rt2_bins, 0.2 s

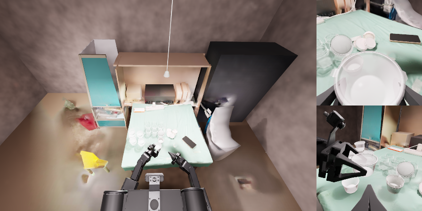R 400 -128 183, 67 74 -1, 74 -67 2, 0. L 470 -22 152, 72 -61 -32, -65 -76 0, 62. Camera -76 -3 1305, 69 -2 -72, -1 -100 2

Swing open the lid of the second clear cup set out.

0 135 136 128 128 128 128 255 121 113 128 126 130 119 102
